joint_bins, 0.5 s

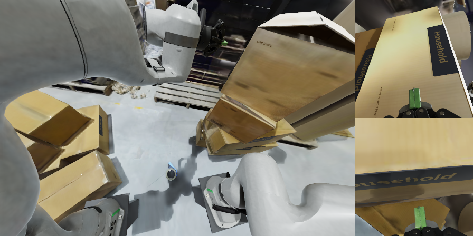R joints 66 -48 -81 -59 -19 77 -73, 378 -778 1037, 50 32 -80, 66 -74 12, 0. L joints -40 17 -4 -87 -92 149 17, 557 -313 1004, 24 -95 -17, -5 -19 98, 0. Camera 78 -4 1163, 54 -17 -82, -17 -98 9

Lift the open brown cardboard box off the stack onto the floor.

128 128 128 128 128 128 128 0 123 175 120 191 115 132 128 0
